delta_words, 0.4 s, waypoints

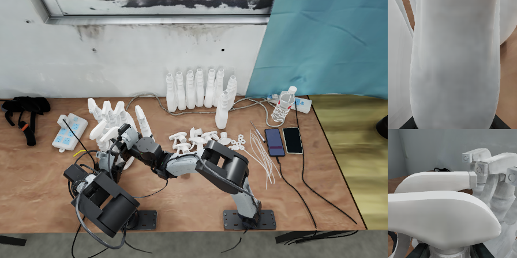R -290 686 410, -86 2 52, 52 5 86, 30. L -313 837 374, 30 51 81, 94 0 -35, 37. Camera 899, 1 84 55, 100 -1 0

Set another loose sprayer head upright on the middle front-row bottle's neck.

R right 1 down 7 away 4 tipaway 1 ccw 1 tipright 1 close 30 L down 4 near 2 tipnear 1 close 11
